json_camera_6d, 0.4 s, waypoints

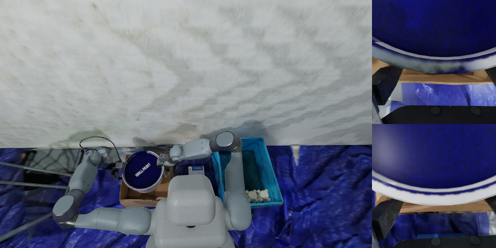R -173 345 1366, -39 54 74, -5 -82 57, 101. L -451 357 1355, 42 49 76, 7 82 -57, 101. Camera 1650, -1 -56 -83
{"right": {"position": [-0.173, 0.345, 1.366], "rotation": [-0.918, -0.190, -0.348, -0.048, -0.818, 0.574], "gripper": 0.101}, "left": {"position": [-0.451, 0.357, 1.355], "rotation": [0.905, -0.295, -0.306, 0.073, 0.818, -0.571], "gripper": 0.101}}

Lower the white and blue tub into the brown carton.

{"right": {"position": [-0.187, 0.370, 1.403], "rotation": [-0.903, -0.202, -0.379, -0.051, -0.825, 0.562], "gripper": 0.101}, "left": {"position": [-0.434, 0.382, 1.398], "rotation": [0.895, -0.288, -0.340, 0.051, 0.824, -0.565], "gripper": 0.101}}
